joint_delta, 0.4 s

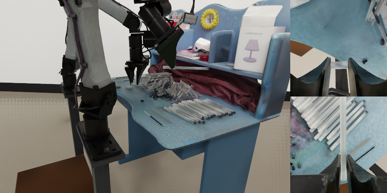R joints 28 82 73 -66 38 59, 280 -192 173, 47 -46 -76, -61 -79 10, 8. L joints -33 102 71 -57 1 -80, 246 41 58, 2 -4 -100, 72 -69 4, 24. Camera -100 -725 291, 43 83 -34, 89 -46 0

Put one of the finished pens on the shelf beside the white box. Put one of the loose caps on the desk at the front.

R462495613538418192492 L410573602455499470476
